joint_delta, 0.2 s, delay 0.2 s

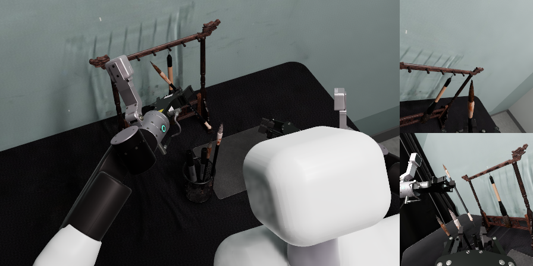R joints -4 55 -18 -103 75 -7 37, 441 -169 254, 61 77 17, 76 -52 -39, 29. L joints -47 42 43 -114 -105 23 40, 537 19 349, 76 -58 -29, -39 -77 51, 6. Camera -249 264 1179, 60 -23 -76, -36 -93 -1

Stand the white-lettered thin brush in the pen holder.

R550478461619342416618501 L505580537486627557319494
